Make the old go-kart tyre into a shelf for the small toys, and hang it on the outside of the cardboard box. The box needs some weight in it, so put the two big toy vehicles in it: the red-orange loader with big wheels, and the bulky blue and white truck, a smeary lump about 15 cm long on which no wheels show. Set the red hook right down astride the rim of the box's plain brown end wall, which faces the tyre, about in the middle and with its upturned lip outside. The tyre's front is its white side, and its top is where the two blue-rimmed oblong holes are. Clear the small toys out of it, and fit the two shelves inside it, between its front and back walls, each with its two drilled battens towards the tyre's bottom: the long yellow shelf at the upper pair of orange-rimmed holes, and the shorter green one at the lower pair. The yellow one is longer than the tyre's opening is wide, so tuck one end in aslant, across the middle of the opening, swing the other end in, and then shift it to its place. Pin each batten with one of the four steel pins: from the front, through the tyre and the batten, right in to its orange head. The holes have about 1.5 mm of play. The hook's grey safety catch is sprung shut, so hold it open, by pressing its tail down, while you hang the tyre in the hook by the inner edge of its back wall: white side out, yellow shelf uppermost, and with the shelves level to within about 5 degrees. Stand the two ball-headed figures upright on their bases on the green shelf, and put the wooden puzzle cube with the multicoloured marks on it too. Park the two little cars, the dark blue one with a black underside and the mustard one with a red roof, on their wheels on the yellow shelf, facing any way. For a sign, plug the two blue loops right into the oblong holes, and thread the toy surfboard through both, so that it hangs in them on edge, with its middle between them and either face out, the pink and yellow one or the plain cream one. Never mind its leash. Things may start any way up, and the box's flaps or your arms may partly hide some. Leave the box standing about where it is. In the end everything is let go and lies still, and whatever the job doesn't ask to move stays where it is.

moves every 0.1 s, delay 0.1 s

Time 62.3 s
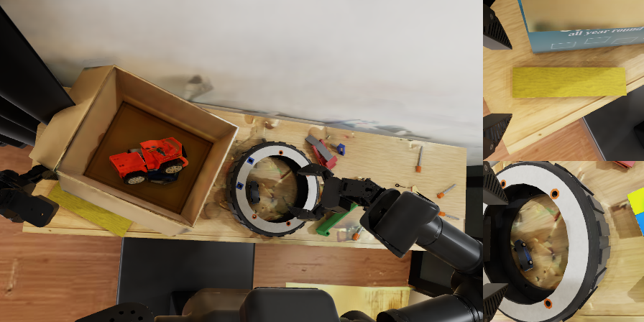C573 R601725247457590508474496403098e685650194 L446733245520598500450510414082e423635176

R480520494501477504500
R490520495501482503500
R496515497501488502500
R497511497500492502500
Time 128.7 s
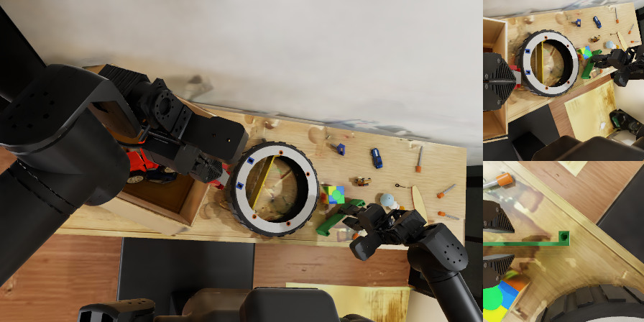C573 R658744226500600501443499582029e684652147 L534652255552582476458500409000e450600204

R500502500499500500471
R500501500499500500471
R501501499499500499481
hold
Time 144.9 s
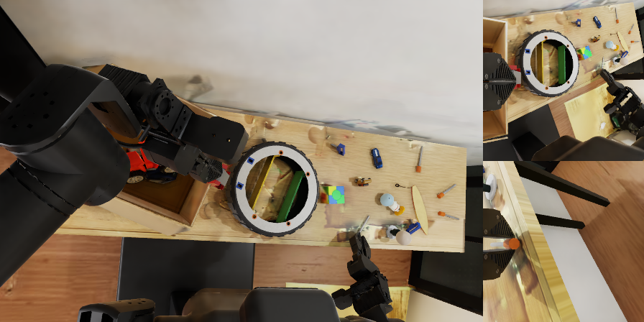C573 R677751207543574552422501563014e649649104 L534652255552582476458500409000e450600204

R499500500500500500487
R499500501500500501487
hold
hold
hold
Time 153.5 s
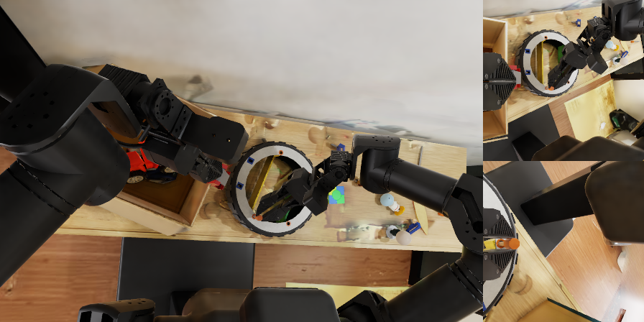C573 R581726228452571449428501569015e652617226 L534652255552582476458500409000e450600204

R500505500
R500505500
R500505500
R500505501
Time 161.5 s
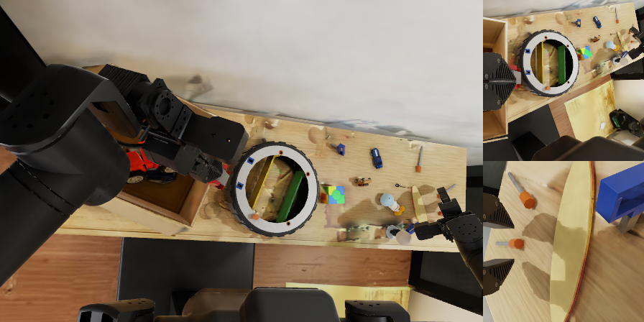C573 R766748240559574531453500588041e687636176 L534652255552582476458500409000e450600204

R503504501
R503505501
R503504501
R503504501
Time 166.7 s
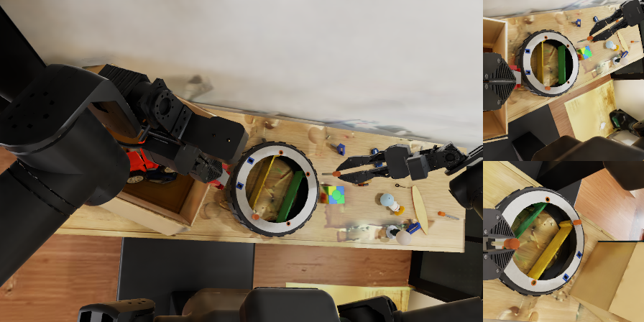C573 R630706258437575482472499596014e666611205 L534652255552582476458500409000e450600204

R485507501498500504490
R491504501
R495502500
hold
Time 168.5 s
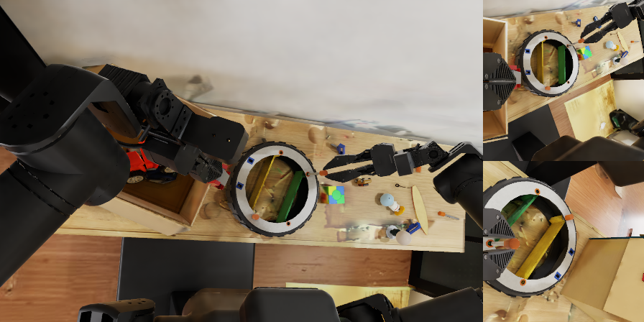C573 R624712259432571480472500596015e667616209 L534652255552582476458500409000e450600204

R500504500
R500504500
R501504500
R501505500
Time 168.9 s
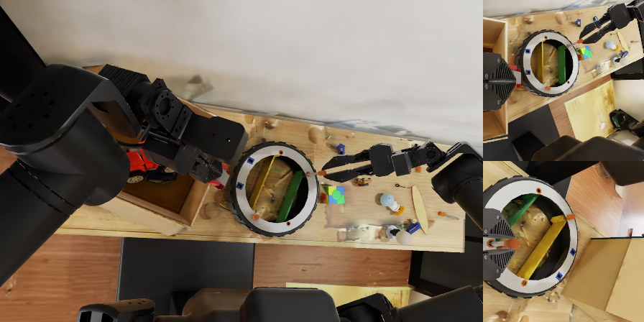C573 R624713259432571480472501596015e667617210 L534652255552582476458500409000e450600204

R501505500
R500504499
R500504500
R500505500
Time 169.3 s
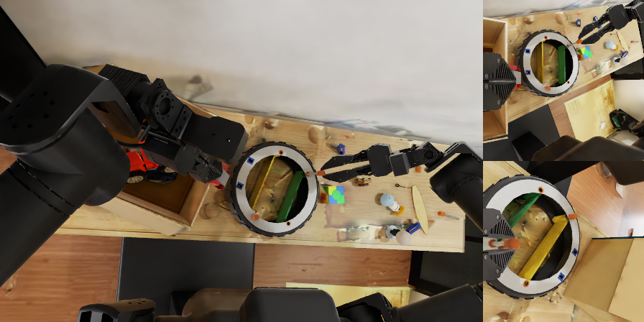C573 R624715259432571480472500596015e668618210 L534652255552582476458500409000e450600204

R501505500
R501505500
R501505500
R500504499
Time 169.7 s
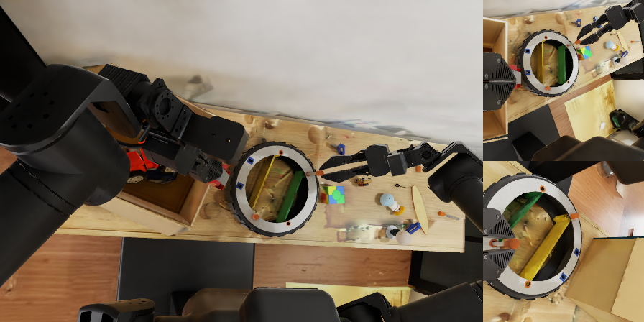C573 R624717259432571480472500596015e668619211 L534652255552582476458500409000e450600204

R500504500
R501505500
R501505500
R501505500
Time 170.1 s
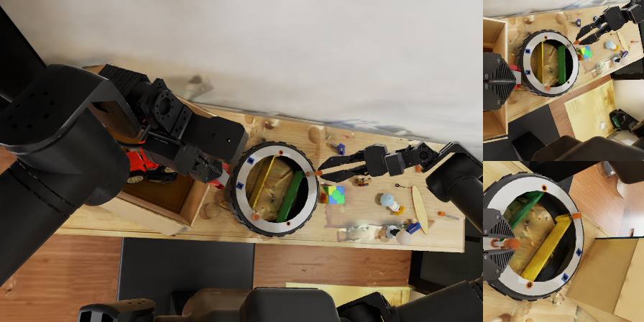C573 R624719259432571480472500596015e668620212 L534652255552582476458500409000e450600204

R500505500
R501506499
R501505499e504505498
R501505500
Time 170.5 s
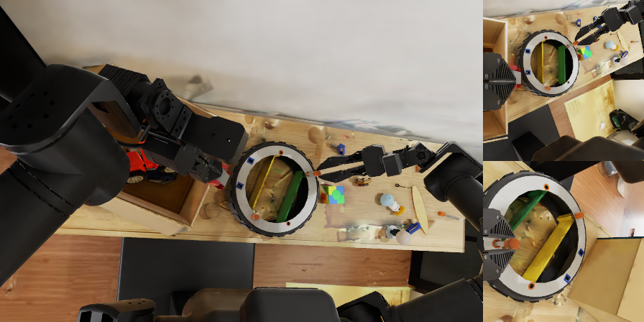C573 R624721259432571480472500596015e668622213 L534652255552582476458500409000e450600204

R500504500
R501505500
R501505500
R500505500
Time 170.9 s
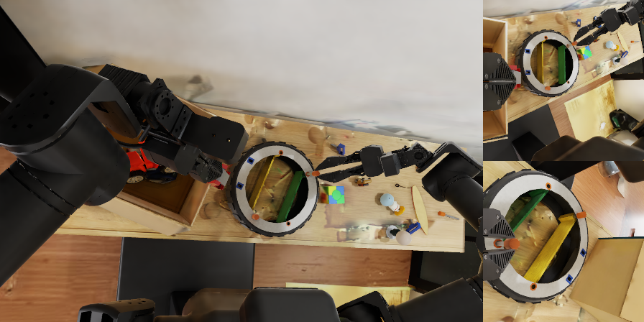C573 R624723259432571480472500596015e669623213 L534652255552582476458500409000e450600204

R500505500
R501505500
R501505500
R501505500
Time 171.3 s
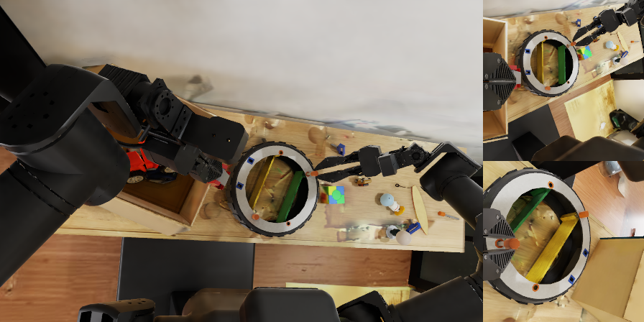C573 R624725259432571480472500596015e669625213 L534652255552582476458500409000e450600204

R500505500
R500505500
R501505500
R501505500
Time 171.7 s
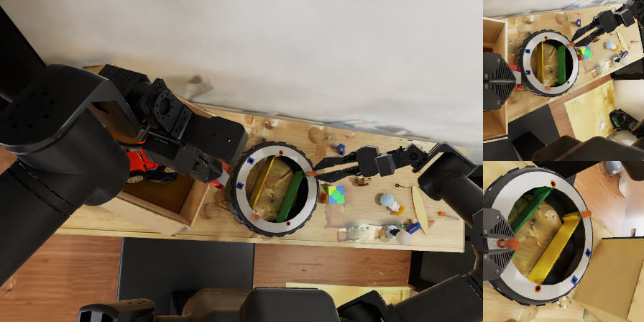C573 R624727259432571480472501596015e669626214 L534652255552582476458500409000e450600204

R501505500
R501505499
R500505499
R500505500
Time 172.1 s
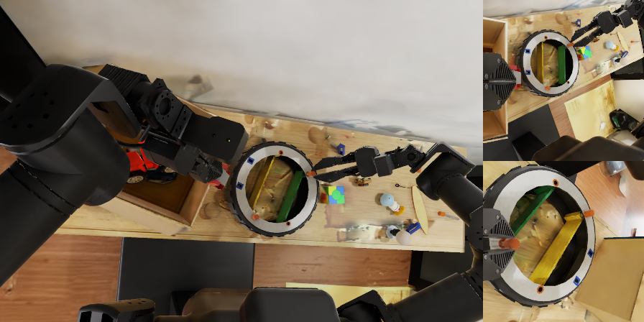C573 R624729259432571480472500596015e669627215 L534652255552582476458500409000e450600204

R501505500
R501505500
R500505500
R500503500
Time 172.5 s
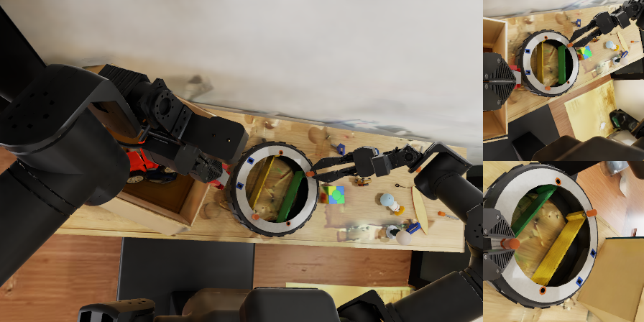C573 R624731259432571480472501596015e669629215 L534652255552582476458500409000e450600204

hold
hold
hold
R500500500500500500514
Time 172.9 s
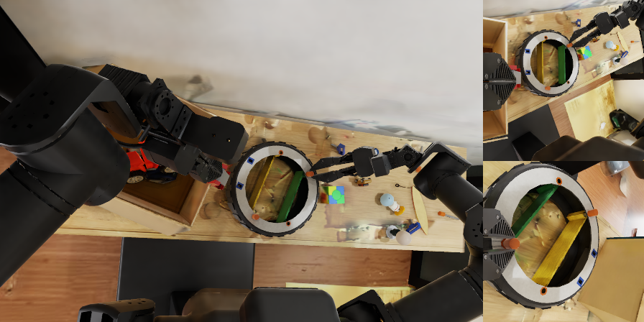C573 R624731259432571480472500596015e669629216 L534652255552582476458500409000e450600204

R500500500500500500512
R501500500500500500509
hold
hold
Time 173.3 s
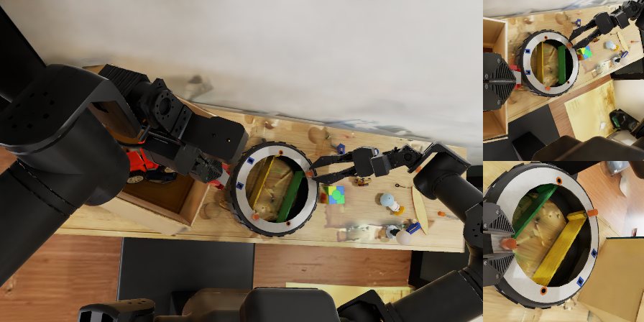C573 R624731259432571480472500596026e669629216 L534652255552582476458500409000e450600204

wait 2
R505493501
R510487502
R518478506
R523472508
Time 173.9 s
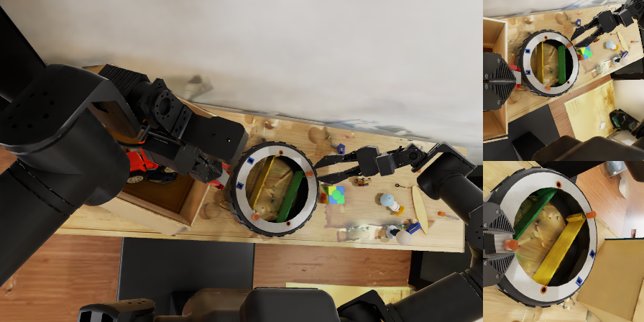C573 R627727259432571479472501596026e670628214 L534652255552582476458500409000e450600204

R526468510
R527466510
R517479507
R505494504e504500494
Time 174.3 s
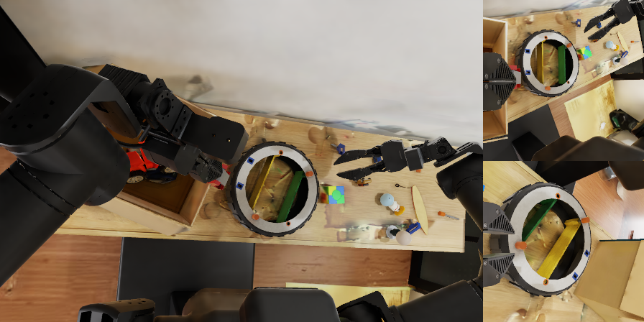C573 R636716261432570479471501596026e672626210 L534652255552582476458500409000e450600204

Re503501496
hold
hold
hold
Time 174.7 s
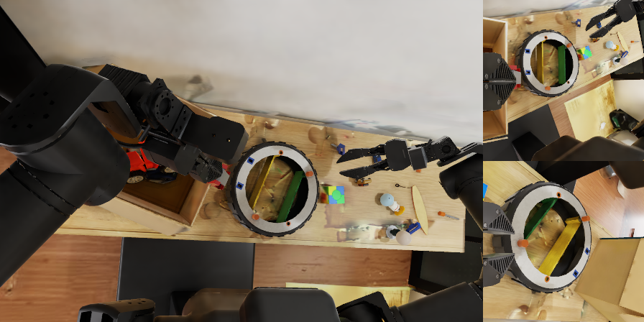C573 R637715262432571480472500596026e673626209 L534652255552582476458500409000e450600204

hold
R510501497500501495516
R519502494500503491516
R531502492501504486511
R540503489501505482500
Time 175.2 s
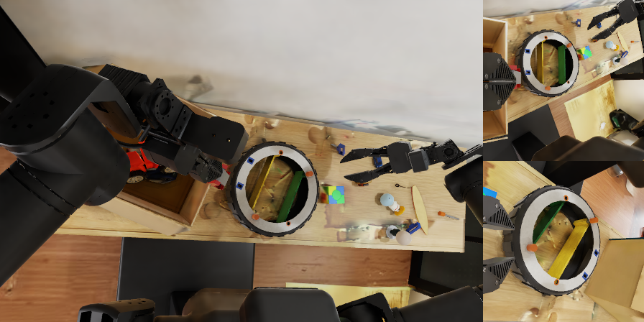C573 R641716261437575481474502597038e673623207 L534652255552582476458500409000e450600204

R554502485501507477500
R564503480500508473500
R569503479500508473500e487468479
R569503478500507474500e489475481
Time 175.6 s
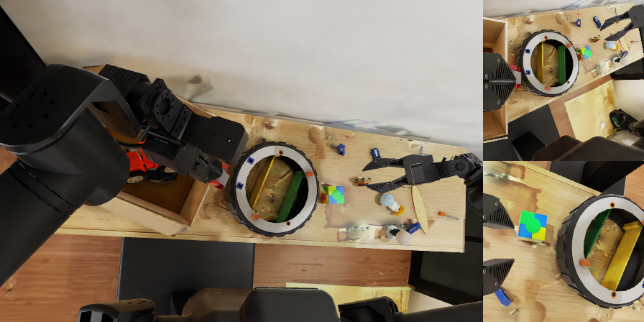C573 R666718254467593487486509599040e667608201 L534652255552582476458500409000e450600204

R566503480501507476500
R566503479501507477500
R567504477500506479500
R567504476500506480500
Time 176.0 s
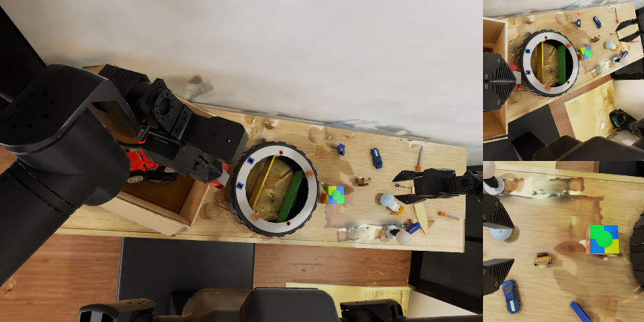C573 R694720246500599490499510599040e663601197 L534652255552582476458500409000e450600204

R568505477500506481500e502500497
R567506475499506481500e506505498
R566506478500506482500
R565506477500505482500
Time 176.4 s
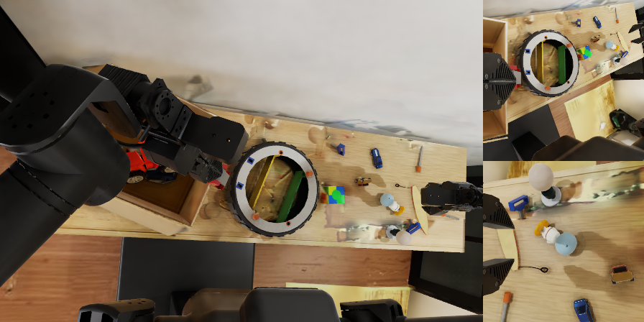C573 R722722237527596489510508599040e663601197 L534652255552582476458500409000e450600204

R567509476500506481500
R567510475499506480500
R546519481499505482500
R526527487499505484500
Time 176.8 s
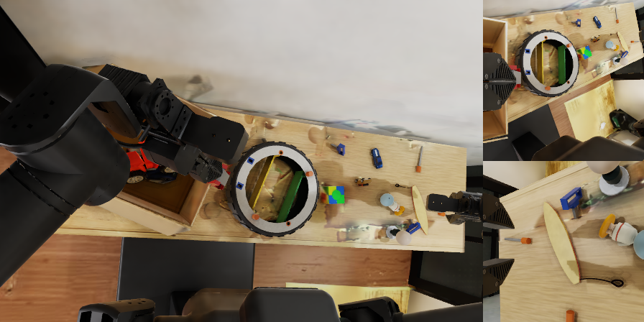C573 R747724230549586488519504598040e666606200 L534652255552582476458500409000e450600204

R509526493499503490500
R505519495499502493500
R504510498500501496500
R501508499499501498500
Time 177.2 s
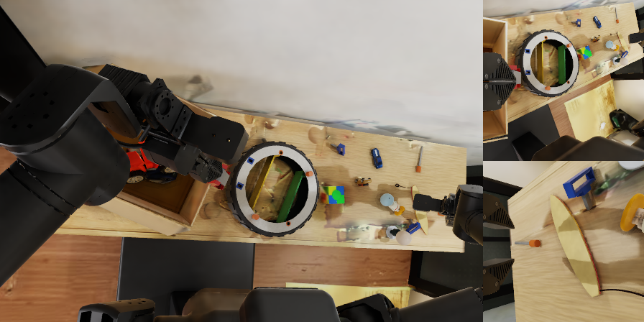C573 R755733226564575484524500597040e668615207 L534652255552582476458500409000e450600204

R501503499
hold
hold
hold
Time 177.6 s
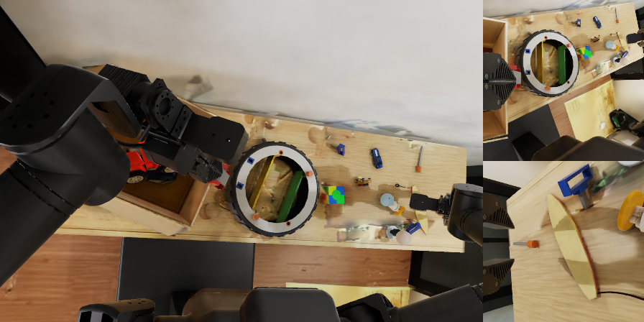C573 R756734226565574483525500597040e669617208 L534652255552582476458500409000e450600204

R509512498
R517523496
R513519495
R511516497
R512516500
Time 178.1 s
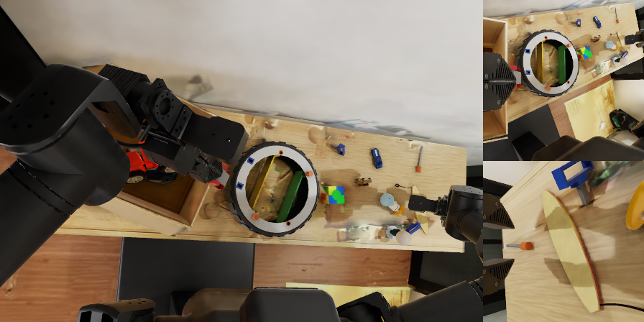C573 R760741225565574483526500597040e672623208 L534652255552582476458500409000e450600204

R511517497
R508512498
R507510499
R507509499
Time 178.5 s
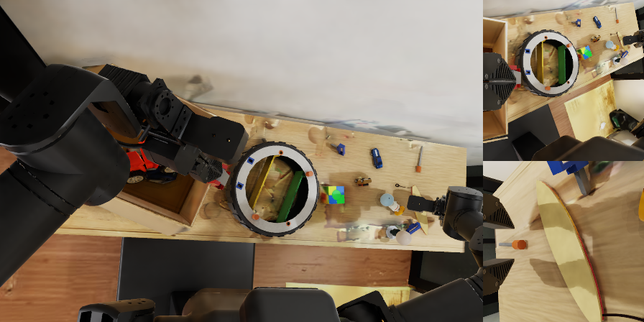C573 R764746224565574483526500597040e675629207 L534652255552582476458500409000e450600204

R506508499
R504505500
R503504500
R503504500
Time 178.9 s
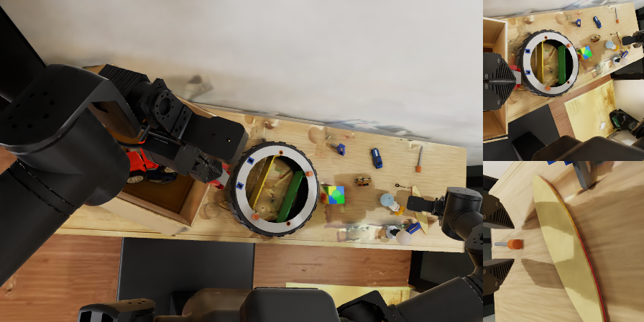C573 R766749224565574483525500597040e676632207 L534652255552582476458500409000e450600204

R504504499
R504504499
R504505499
R502503500
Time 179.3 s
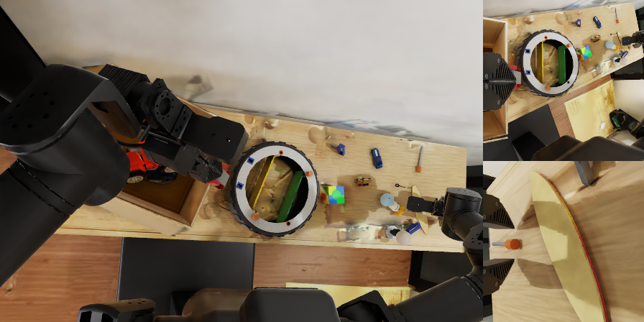C573 R768751223565574483525500597040e677634207 L534652255552582476458500409000e450600204

R500501500500500501460
R500500501501500501460
R501499500501500500471
R501499500500500499488
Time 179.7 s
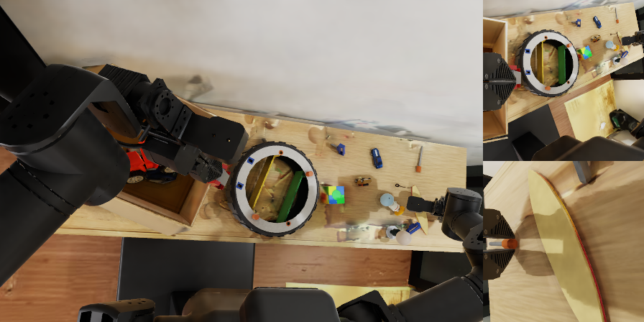C573 R768751223564575483525500597014e677635206 L534652255552582476458500409000e450600204

R501499500500500500488
R500500501500500500488
hold
hold
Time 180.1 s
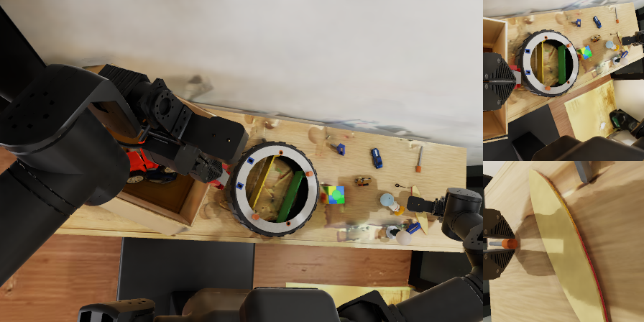C573 R768751223565574483526500597014e677634206 L534652255552582476458500409000e450600204

hold
hold
R500485500
R500470500
R502461501
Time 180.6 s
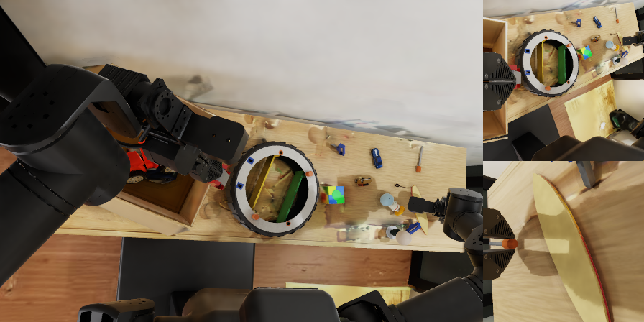C573 R767750223564575483526500597014e677633206 L534652255552582476458500409000e450600204

R502461501
R501477500
R501492500
R499501498
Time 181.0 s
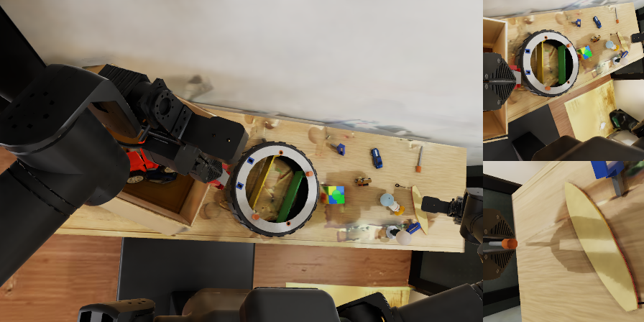C573 R768736224565574483526500597014e674623205 L534652255552582476458500409000e450600204

hold
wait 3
R494492500500500502490
R488484500501500504490
R481471501502500505490
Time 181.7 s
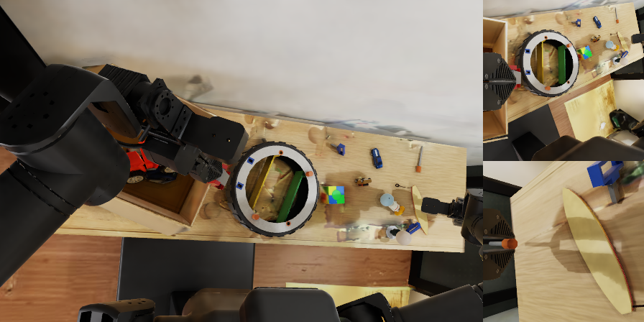C573 R767736223564575483526500597014e673622205 L534652255552582476458500409000e450600204

R476464500502500506490
R466455501503500508490
R458449500503500511490
R452448501504500512490
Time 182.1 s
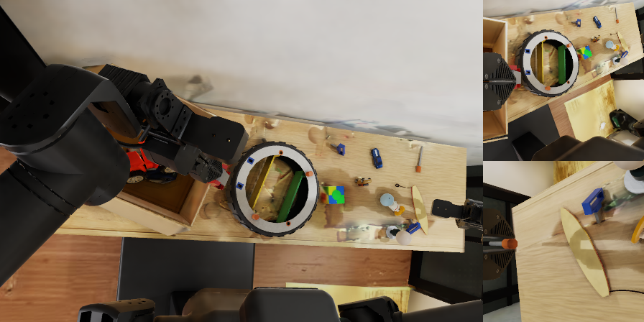C573 R753721223553583485525501597014e665605199 L534652255552582476458500409000e450600204

R450451501505500513490
R443460500505500515490
R441466500505500515490
R436478500505500516490
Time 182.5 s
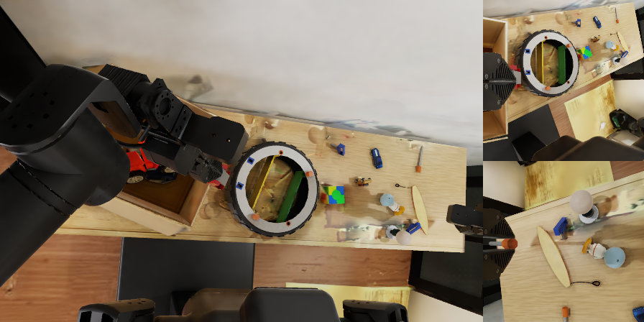C573 R730704222535593490525501597014e654590186 L534652255552582476458500409000e450600204

R434487500506500517490
R431495499505499518490e491491465
R431497499505499518490e494495465
R429498502506500518490
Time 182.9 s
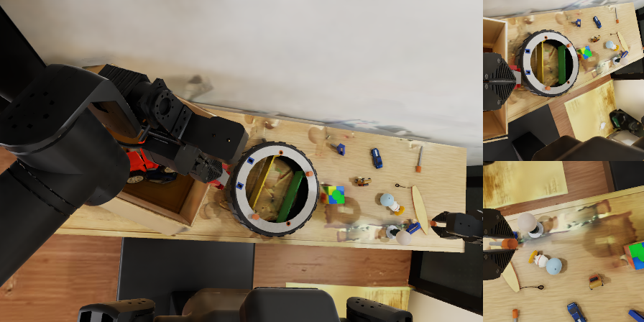C573 R702699222510599496525501597014e648585174 L534652255552582476458500409000e450600204

R430498500505500518490
R431499498505499518490
R431499498505500518490e499503470
R430500498505500518490e502505470
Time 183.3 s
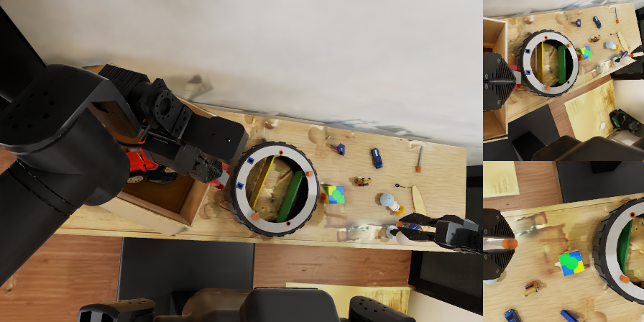C573 R673699222483598504525501597014e646584164 L534652255552582476458500409000e450600204

R429500500505499518490
R429503499505499518490
R431506499505500518490
R435509498504500517490e518513487
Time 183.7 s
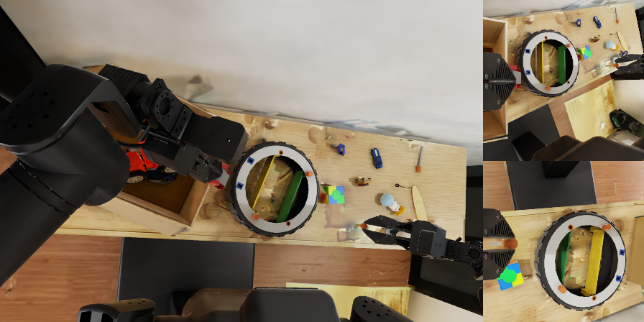C573 R644700222459590511525500597014e648586156 L534652255552582476458500409000e450600204

R440511498504499516490e523516491
R446511499504499514490
R452511498502499513490
R462510497501499510490
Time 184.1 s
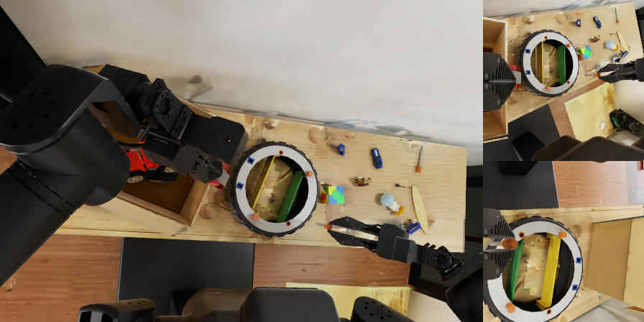C573 R621704222440579516525499597014e655591154 L534652255552582476458500409000e450600204

R470510497501500508490
R479508498501500506490
R485505498500499504490
R492503498
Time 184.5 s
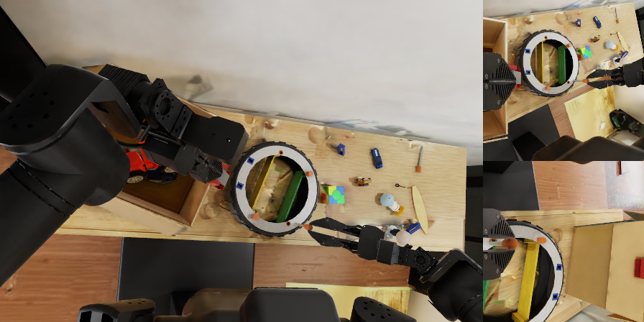C573 R610708221432572517524500597014e662596156 L534652255552582476458500409000e450600204

R495502499500500501490
R498501499
hold
hold
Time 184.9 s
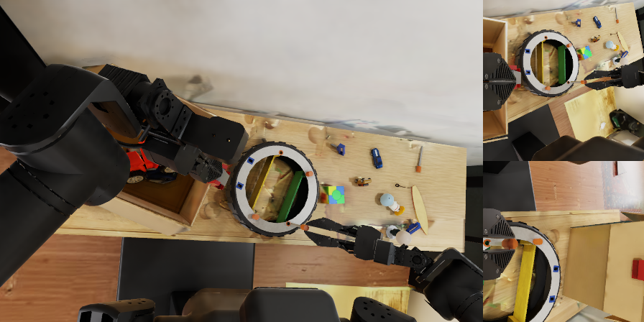C573 R608708221431571517525500597014e664597157 L534652255552582476458500409000e450600204

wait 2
R500503500500499500509
R500505500
R500505500
R501505500
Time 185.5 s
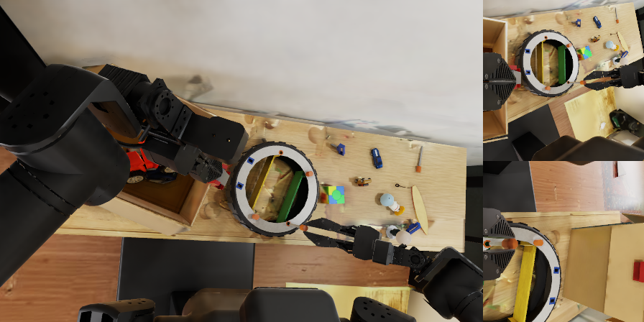C573 R608709221431570516524500597015e665598157 L534652255552582476458500409000e450600204

R501506500
R501506500
R501506500
R501504500500501500500
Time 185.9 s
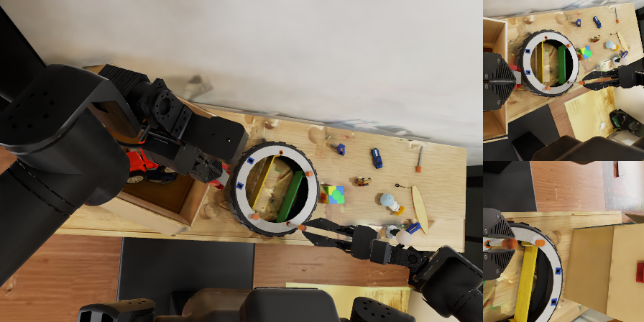C573 R607711221431570516524500597015e666600158 L534652255552582476458500409000e450600204

R501504500
R500505500
R500505500
R501505500
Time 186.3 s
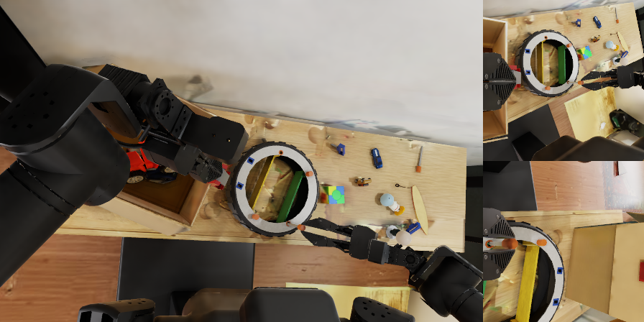C573 R607713221431570517524500597015e668601159 L534652255552582476458500409000e450600204

R501506500e503502508
R501506500e503501508
R500505500
R500505500
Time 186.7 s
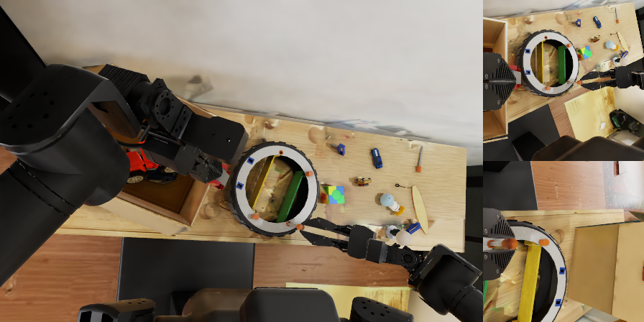C573 R608715221431570517525500597015e669602161 L534652255552582476458500409000e450600204

R500505500
R501505500
R501506500
R501506500
